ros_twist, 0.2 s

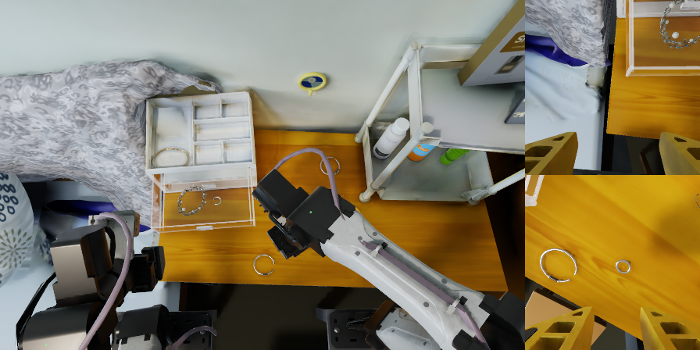R 185 -49 109, 6 6 -100, 55 -84 -2, 30. L 144 246 175, 47 4 -88, 7 -100 -1, 53. Camera 68 13 807, 34 0 -94, -1 -100 0

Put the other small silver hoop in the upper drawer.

right_twist: {linear: {x: -0.011, y: -0.006, z: -0.189}, angular: {x: -0.14, y: 0.21, z: -0.54}}
right_gripper: {position: 0.029}
left_twist: {linear: {x: 0.000, y: 0.000, z: 0.000}, angular: {x: 0.00, y: 0.00, z: 0.00}}
left_gripper: {position: 0.054}
